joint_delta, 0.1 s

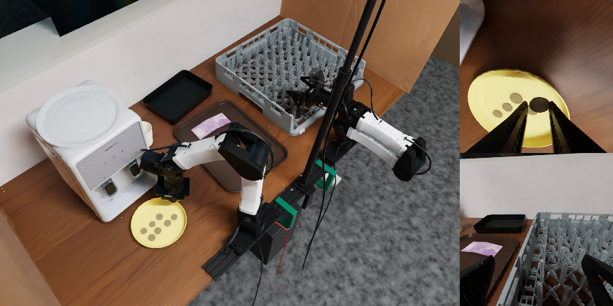R joints -1 1 1 -5 -8 1, 242 -233 188, 99 11 -8, 11 -99 -2, 93. L joints 25 91 52 -44 0 69, 257 376 65, 13 7 -99, -68 -72 -14, 23. Camera -302 672 1134, 42 -42 -80, -70 -71 1

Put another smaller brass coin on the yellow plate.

L527541504528508571495
